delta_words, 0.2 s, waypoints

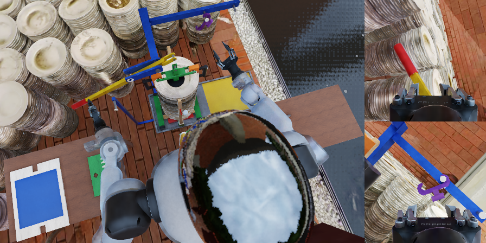R 183 902 602, -50 -2 87, 63 -70 35, 58. L -439 914 304, -52 29 80, 5 -93 37, 43. Camera 1474, 0 97 23, 100 0 0

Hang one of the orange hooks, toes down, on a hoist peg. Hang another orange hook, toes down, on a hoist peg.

R right 1 down 1 near 28 tipnear 5 tipleft 3 close 1 L right 20 up 8 tipnear 2 cw 4 tipleft 4 open 1
